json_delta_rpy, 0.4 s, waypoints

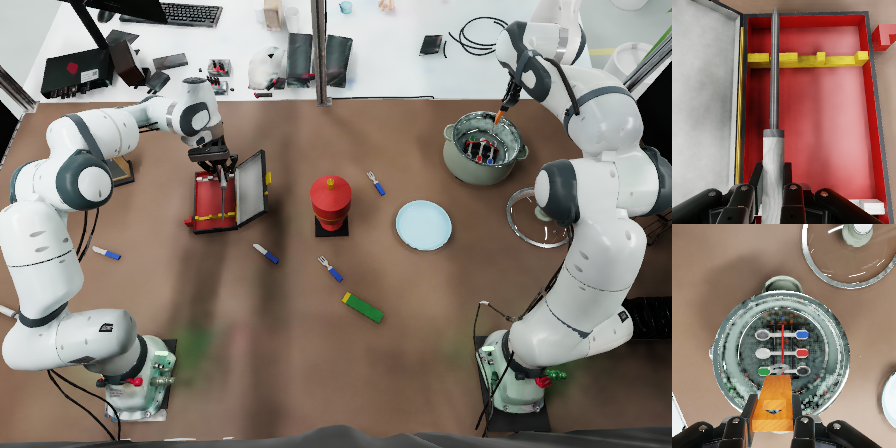R 690 -555 298, 0 -1 -100, -95 32 0, 31. L 590 353 56, -34 -3 -94, -10 99 1, 18. Camera -150 -28 1208, 44 -1 -90, -1 -100 0

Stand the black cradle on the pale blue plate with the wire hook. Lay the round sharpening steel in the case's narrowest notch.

{"right": {"position": {"x": -1.2, "y": 0.0, "z": 0.9}, "rotation": {"roll": 0.2, "pitch": 0.1, "yaw": 0.0}, "grip": 0.00}, "left": {"position": {"x": -0.1, "y": -0.4, "z": -2.7}, "rotation": {"roll": -0.5, "pitch": 0.0, "yaw": 0.1}, "grip": 0.00}}
